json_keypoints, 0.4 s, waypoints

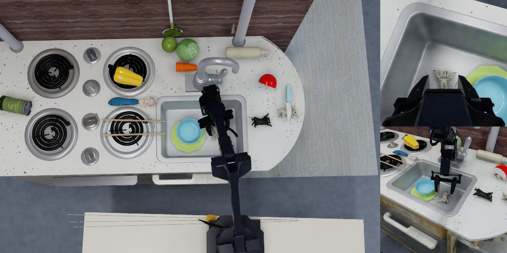R 325 39 -18, -48 -16 -86, -31 95 0, 43. Camera 75 113 1321, 19 0 -98, -1 -100 -1
{"arm": {"points": [381.8, 58.2, 86.0, 334.4, 9.0, -17.6, 314.8, 68.8, -17.8]}}

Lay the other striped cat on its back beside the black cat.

{"arm": {"points": [381.9, 58.0, 84.9, 335.7, 8.6, -19.3, 315.6, 69.5, -19.5]}}
